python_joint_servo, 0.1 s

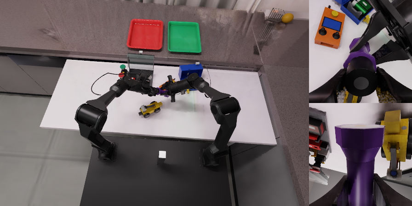R joints 20 110 -71 60 52 59, 339 -1 136, 4 75 -67, -96 -16 -23, 30. L joints -22 91 -58 -57 39 52, 319 46 178, 29 -66 -70, -64 -68 37, 35. Camera -179 37 995, 46 0 -89, 5 -100 2
right.servo_j([0.353, 1.925, -1.241, 1.039, 0.900, 1.031])
right.gripper.move(0.030)
left.servo_j([-0.378, 1.588, -1.021, -1.001, 0.687, 0.912])
left.gripper.move(0.035)

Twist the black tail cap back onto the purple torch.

right.gripper.move(0.000)
left.servo_j([-0.384, 1.593, -1.028, -0.998, 0.687, 1.045])
left.gripper.move(0.000)
